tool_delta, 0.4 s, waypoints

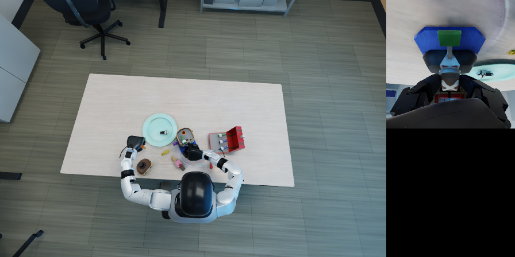R -11 1057 234, -32 62 72, -91 0 -41, 23, tips -9 67 130, -9 96 128, -47 41 57. L -306 1041 236, 0 100 0, 36 0 93, 18, tips 2 71 121, 2 97 128, 45 46 56. Camera 1132, 1 95 32, 100 -1 0

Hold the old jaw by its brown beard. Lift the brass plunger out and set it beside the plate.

R500500500500500500477i500500500 L508495518500501497482t500499500i500501500
